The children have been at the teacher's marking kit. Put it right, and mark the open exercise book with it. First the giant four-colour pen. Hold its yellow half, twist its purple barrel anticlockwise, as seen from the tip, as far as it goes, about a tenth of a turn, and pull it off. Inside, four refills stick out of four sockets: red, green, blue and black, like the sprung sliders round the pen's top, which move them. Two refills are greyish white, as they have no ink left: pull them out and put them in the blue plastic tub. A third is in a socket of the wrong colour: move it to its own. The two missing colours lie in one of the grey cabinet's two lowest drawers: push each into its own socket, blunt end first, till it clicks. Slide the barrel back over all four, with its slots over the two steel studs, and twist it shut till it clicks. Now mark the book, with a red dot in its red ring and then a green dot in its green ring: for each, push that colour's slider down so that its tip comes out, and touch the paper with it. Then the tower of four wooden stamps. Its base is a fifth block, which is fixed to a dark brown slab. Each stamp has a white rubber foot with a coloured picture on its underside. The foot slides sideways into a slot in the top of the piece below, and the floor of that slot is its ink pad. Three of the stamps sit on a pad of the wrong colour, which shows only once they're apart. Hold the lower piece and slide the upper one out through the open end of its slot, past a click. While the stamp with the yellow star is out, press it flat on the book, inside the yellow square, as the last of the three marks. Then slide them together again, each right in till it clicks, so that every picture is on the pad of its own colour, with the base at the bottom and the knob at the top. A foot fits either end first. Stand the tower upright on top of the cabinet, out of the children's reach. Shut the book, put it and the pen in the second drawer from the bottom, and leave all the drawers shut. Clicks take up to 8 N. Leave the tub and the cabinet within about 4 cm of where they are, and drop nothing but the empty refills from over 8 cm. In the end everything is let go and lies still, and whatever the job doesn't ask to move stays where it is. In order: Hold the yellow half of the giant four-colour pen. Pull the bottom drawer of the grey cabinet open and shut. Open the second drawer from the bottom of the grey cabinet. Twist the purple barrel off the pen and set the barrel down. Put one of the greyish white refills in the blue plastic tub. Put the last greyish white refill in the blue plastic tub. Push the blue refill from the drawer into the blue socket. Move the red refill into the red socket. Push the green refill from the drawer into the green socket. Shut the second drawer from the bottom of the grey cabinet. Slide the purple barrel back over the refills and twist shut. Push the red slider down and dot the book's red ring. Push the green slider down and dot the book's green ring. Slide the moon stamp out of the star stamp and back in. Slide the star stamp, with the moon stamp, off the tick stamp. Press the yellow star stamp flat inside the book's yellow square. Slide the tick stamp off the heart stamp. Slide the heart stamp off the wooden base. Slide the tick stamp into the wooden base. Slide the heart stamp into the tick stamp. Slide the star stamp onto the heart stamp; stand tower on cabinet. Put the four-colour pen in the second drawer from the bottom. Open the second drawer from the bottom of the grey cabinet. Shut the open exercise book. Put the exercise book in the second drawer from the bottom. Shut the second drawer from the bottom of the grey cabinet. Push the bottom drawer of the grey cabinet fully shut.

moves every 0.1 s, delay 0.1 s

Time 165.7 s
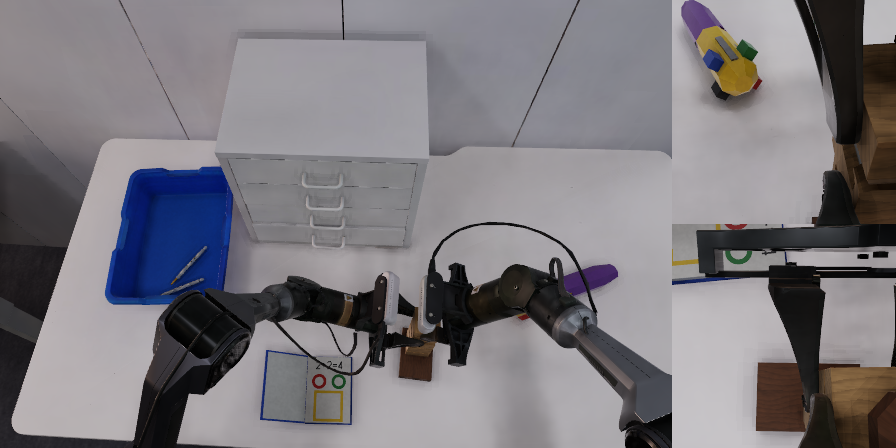C562 R537714314449586505512501599046 L536721314590543490488502401046

hold
R500500500500500500525 L500500500500500500525
R500500500500500500525 L500500500500500500525
R500500500500500500520 L500500500500500500520
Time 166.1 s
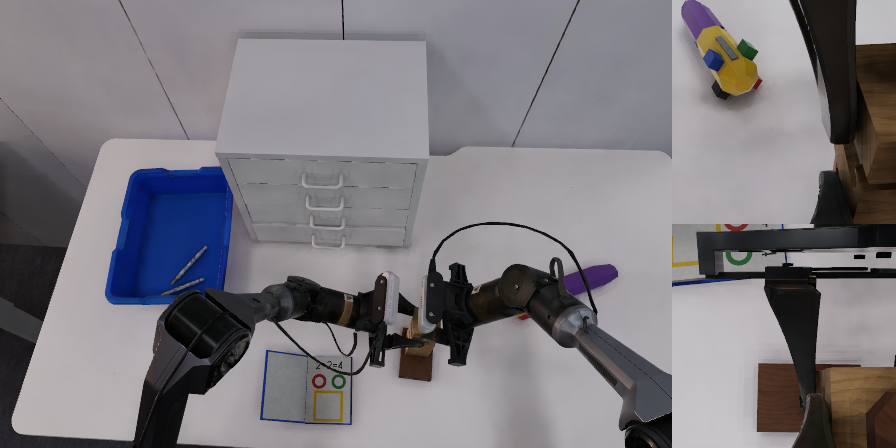C562 R537714314448585505512501599067 L536722315590543490488502401066

hold
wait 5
R502497500
R504494500
R509485499 L501508500
